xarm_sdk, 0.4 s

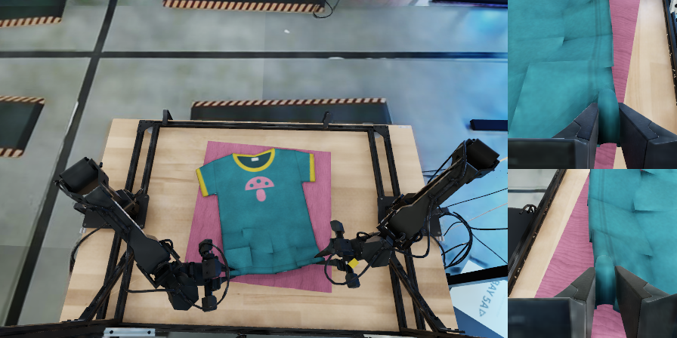R -170 -160 160, -17 79 -59, 98 15 -8, 12. L -212 88 155, 9 -80 -59, -99 -16 6, 12. Camera -304 27 1034, 43 0 -90, 2 -100 0
right.set_servo_cartesian([-170.4, -160.3, 159.6, -172.0, -53.7, 92.4])
right.set_gripper_position(127)
left.set_servo_cartesian([-212.0, 88.1, 155.0, 174.3, -53.5, -76.2])
left.set_gripper_position(128)

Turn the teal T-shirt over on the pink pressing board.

right.set_servo_cartesian([-164.4, -160.3, 183.2, -165.7, -53.0, 87.1])
right.set_gripper_position(0)
left.set_servo_cartesian([-204.7, 88.8, 181.3, 168.2, -53.4, -71.8])
left.set_gripper_position(0)
